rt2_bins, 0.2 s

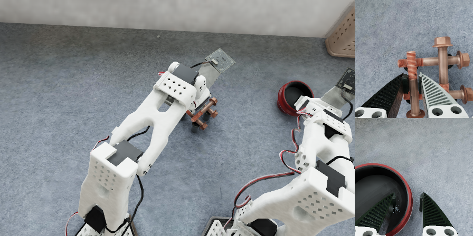R 258 -313 45, 55 -41 -72, -59 -81 1, 18. L 250 -44 58, 25 -15 -96, -71 -70 -7, 9. Camera 42 -2 451, 41 -1 -91, 3 -100 2

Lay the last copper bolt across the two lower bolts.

0 127 125 126 128 130 127 221 128 128 127 128 128 127 255
